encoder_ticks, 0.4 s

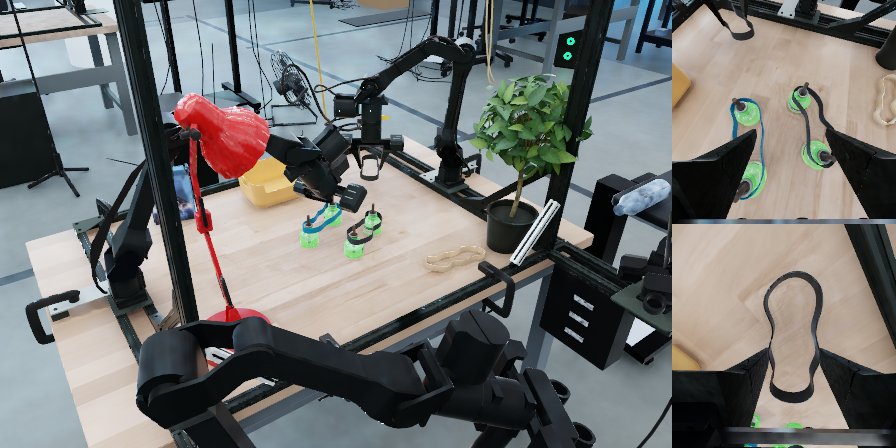R joints -42 86 50 -54 0 86, 155 -291 63, -1 0 -100, -63 -78 1, 55. L joints -9 116 84 -21 -13 -24, -49 -51 108, 13 -61 -78, -95 -29 7, 78. Camera -1011 598 784, 71 -46 -53, -55 -83 -1
1568,3032,2613,1432,2043,3027,55,1943,3367,3002,1810,1899,1778,78

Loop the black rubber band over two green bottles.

1624,3022,2648,1392,2042,3008,44,1966,3315,2959,1794,1926,1812,80
